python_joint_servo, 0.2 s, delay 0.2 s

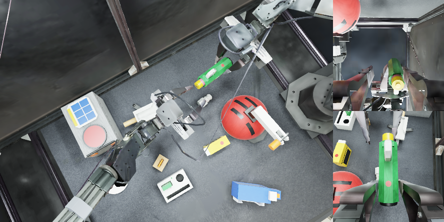R joints -59 -8 26 39 61 -82, 245 -192 186, -7 61 -79, 99 12 0, 31. L joints 27 22 20 -146 30 154, 215 -92 165, 14 -97 -21, 99 14 3, 46. Camera 131 52 753, 15 -8 -99, -51 -86 0
right.servo_j([-1.037, -0.148, 0.457, 0.685, 1.073, -1.434])
right.gripper.move(0.031)
left.servo_j([0.475, 0.386, 0.343, -2.546, 0.518, 2.693])
left.gripper.move(0.046)

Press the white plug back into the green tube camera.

right.gripper.move(0.000)
left.servo_j([0.436, 0.486, 0.281, -2.537, 0.410, 2.680])
